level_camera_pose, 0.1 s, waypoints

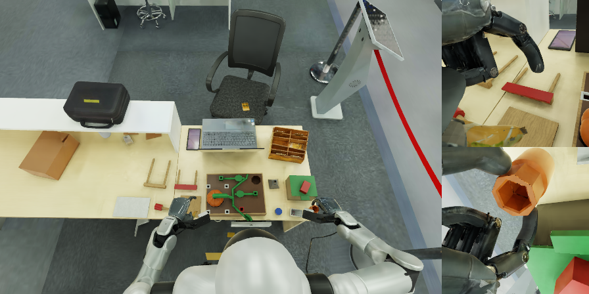R 474 1203 258, -21 98 3, -13 -6 99, 37, tips 27 107 127, 18 151 137, 2 107 74, -20 110 78, -39 109 74. L -135 1112 258, 34 92 19, 11 16 -98, 56, tips 55 -101 121, 63 -164 129, 28 -105 68, 7 -114 72, -12 -119 68. Camera 1291, -1 89 46, 100 1 0
R618801315479598503487494599037t500500500i500500500m500500500r500500500l500500500 L466778315534592519511516402056t500500500i500500500m500500500r500500500l500500500

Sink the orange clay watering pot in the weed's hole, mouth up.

R616796315480598503487495599000 L466778314535592518511515402059t500499500i500501500
